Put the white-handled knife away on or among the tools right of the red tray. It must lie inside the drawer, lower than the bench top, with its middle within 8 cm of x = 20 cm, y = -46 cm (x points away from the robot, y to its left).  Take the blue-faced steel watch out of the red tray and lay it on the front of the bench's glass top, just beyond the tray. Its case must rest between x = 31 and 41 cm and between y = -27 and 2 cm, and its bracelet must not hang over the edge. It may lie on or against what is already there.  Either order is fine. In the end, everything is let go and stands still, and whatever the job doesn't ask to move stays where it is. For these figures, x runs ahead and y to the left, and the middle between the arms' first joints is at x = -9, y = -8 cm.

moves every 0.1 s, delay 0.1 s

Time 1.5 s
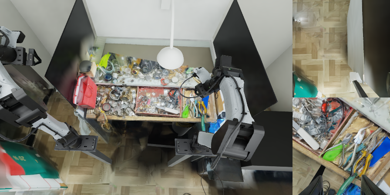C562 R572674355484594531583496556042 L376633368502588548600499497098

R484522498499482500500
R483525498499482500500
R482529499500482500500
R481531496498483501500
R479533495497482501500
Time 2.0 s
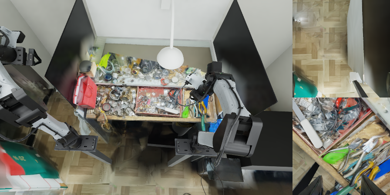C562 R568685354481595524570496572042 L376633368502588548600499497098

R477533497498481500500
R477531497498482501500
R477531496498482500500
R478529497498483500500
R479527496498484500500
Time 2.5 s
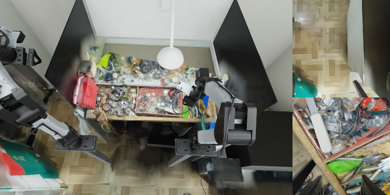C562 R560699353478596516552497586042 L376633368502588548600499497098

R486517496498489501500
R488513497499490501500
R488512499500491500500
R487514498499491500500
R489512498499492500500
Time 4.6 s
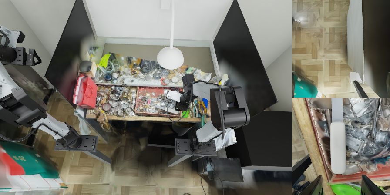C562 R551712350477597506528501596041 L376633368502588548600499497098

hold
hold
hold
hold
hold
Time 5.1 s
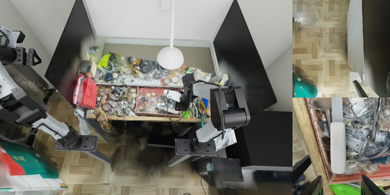C562 R551712350477597506528501596041 L376633368502588548600499497098

hold
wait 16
R493512501
R487522501500501501500
R489521497497502500500
R492520495496504500500
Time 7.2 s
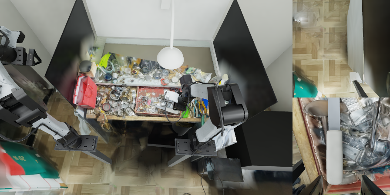C562 R548716352476597508526498597041 L376633368502588548600499497098

R494519500498504500500
R495520498498503500500
R496518496497503499500
R497514497498503499500
R498511499498503499500
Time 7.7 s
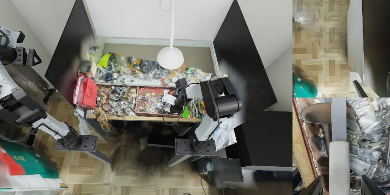C562 R545724351476597507526499596041 L376633368502588548600499497098

R499510499498503499500
R499510499498503499500
R499510499
R499510499
R500507499
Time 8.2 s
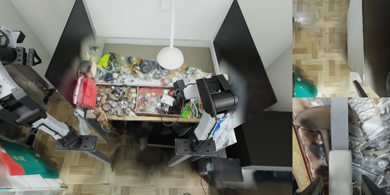C562 R543727352476597507527500596041 L376633368502588548600499497098

R502504499
R502503499
R502502499
R502502499
R502502499
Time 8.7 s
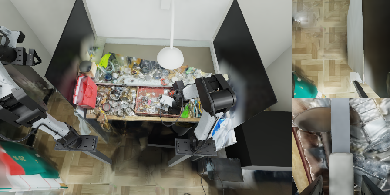C562 R543728351476597506528501596041 L376633368502588548600499497098

R502502499
R502502500
R502501500
hold
hold
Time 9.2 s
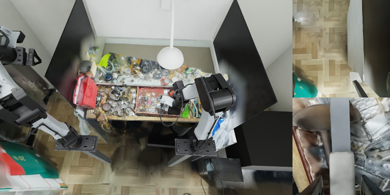C562 R543729351476597506529501596041 L376633368502588548600499497098

hold
hold
R500500500501500500460
R500500500501500500460
R500500499500499500477
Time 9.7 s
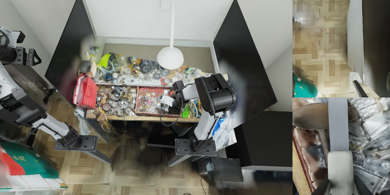C562 R544729351477597506529501596024 L376633368502588548600499497098

R500499499500499500477
R500499499500499500477
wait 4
R500487500
R500474500
R512463508502504500490
R522456519505508500490
R533462528507511500490
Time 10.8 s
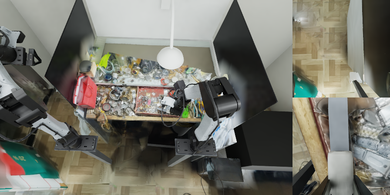C562 R546723346479598500530507595024 L376633368502588548600499497098

R538471530507512499490
R539479526506512498490
R540482523505512497490
R543483524505512497490
R543484524505511496490
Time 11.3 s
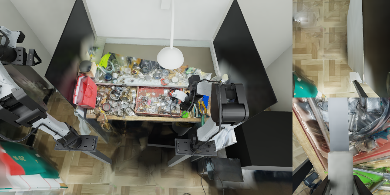C562 R561716351481598503548506588024 L376633368502588548600499497098

R544488523504511496490
R546493521503512496490
R546497518502512496490
R546501516501512496490
R544502515501512496490
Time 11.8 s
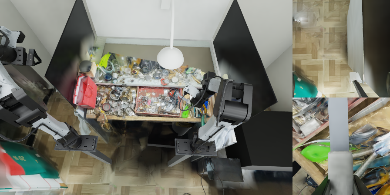C562 R578714356486599507562503578024 L376633368502588548600499497098

R541503515500511496490
R532501513501508497490
R525505513501506497490
R520508512502504498490
R519509513502503498490
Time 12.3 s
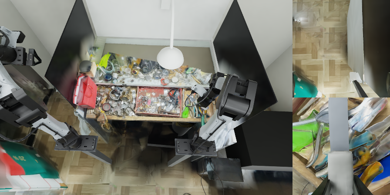C562 R588717357489599506571504570024 L376633368502588548600499497098

R517507512503503498490
R516505512503502498490
R515505512503502498490
R515506511502502498490
R515505511502503498490
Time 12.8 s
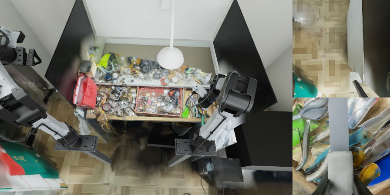C562 R591721358489599506572504569024 L376633368502588548600499497098

R515504511502503498490
R514501511503502498490
R512499512503502498490
R511498512503501498490
R511498511503501498490
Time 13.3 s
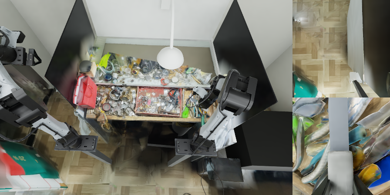C562 R592723357489599505573504568024 L376633368502588548600499497098

R511498512503501498490
R511498511503502498490
R509498509502501498490
R506499505
R503500503
hold
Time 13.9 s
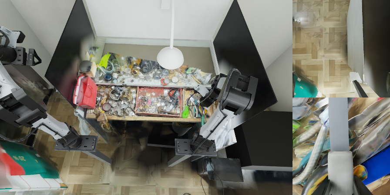C562 R595722360491599508574501567024 L376633368502588548600499497098

hold
hold
R500500500501500500518 L504491504503503503460
R500500500501500500518 L509483507505506506460
R500487499500500500515 L516470512510510510460
R498475497 L521458516514513514471
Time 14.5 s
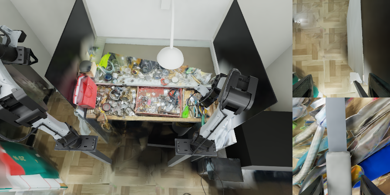C562 R595722361491599508574501567040 L377632369502587549600501494054

R499463499502503501500 L529458514515515515482
R501454504507506499500 L535462509514515515500
R501461504507506499500 L529470503511512512500
R498468502507510501500 L530477500507512511500
R496473500508514504500 L534484500504514511500
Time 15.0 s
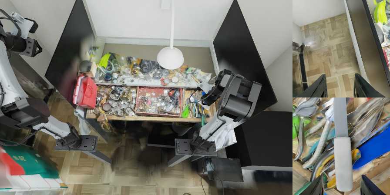C562 R595711359492599509576500565041 L390622375501580560595517475031

R495475499508515504500 L532485501504514510500
R492476496507515505500 L532485498504513510500
R489478491506515507500 L535486496505513510500
R489479489505516507500 L539487496505514510500
R489478489506517507500 L539491495504514509500
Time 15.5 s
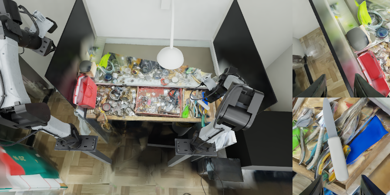C562 R596701360493598520585496552041 L406620377506581559586526456031

R488478489506517507500 L537496496503514509500
R488479488505516508500 L535499497502513509500
R488479488506517508500 L534505497502513509500
R488479489506517508500 L534509496502514509500
R488480489506516508500 L529511495502513508500
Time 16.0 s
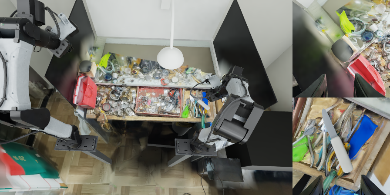C562 R595691358493595530594496535041 L424621377512581557571534438031

R489489491503512507500 L527514494502513508500
R490497492501507506500 L527517493502514508500
R491502493499504505500 L526518493501514507500
R491503493500503504500 L525521493501514507500
R491503493500502504500 L525523493501515507500
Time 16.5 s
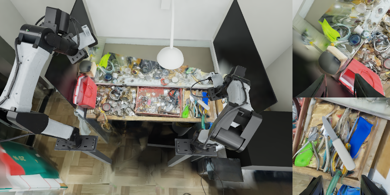C562 R594687357494594535597497525041 L438631376516583553553538424031

R491503493500502504500 L524524492501515507500
R494501496 L524525492501515506500
R496500497 L524525492501515506500
R497500498 L524525491501516506500
L524525492501516506500
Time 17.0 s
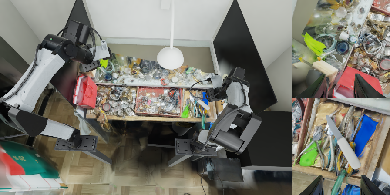C562 R592687356492593535597500523041 L451645374521586546531539413031

L525527492500516506500
L525528493500516506500
L526531494499516507500
L526534495499516508500
L526534495499516507500
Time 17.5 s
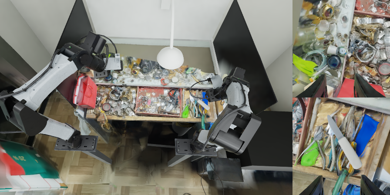C562 R592687355491593535597501522041 L463656371524588540509539408031

L526534495499516507500
L526534494499517507500
L526534494498517507500
L526534493498517507500
L527534493498517507500
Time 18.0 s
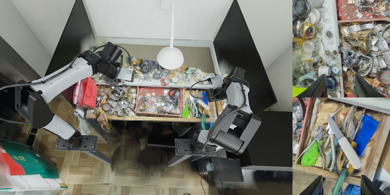C562 R592687355491593535597501522041 L473669370525591533488537408031

L527533493498517506500
L527534494498518506500
L527534494498518506500
L527531494498518505500
L528528495498517506500
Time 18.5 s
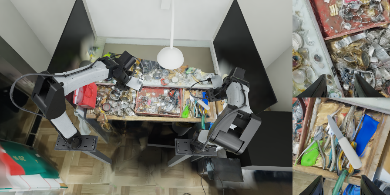C562 R592687355491593535597501522041 L483684368522595524465531412031

L532526498499517507500
L533521501500515506500
L532522502501515508500
L528520503501515509500
L526519504501514508500
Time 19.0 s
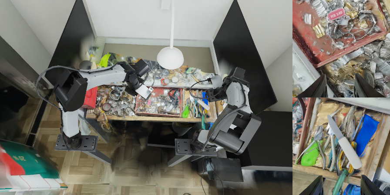C562 R592687355491593535597501522041 L496698366514598515443521421031

L517511505502510505500
L514508505502508504500
L514506505502508504500
L516508504501508504500
L513508502501507504500
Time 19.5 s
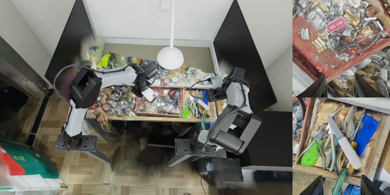C562 R592687355491593535597501522041 L502704367508599513433515428031

L512506503501506503500
L511503504502505502500
L510503504502504502500
L509504503501504502500
L510504503501504502500
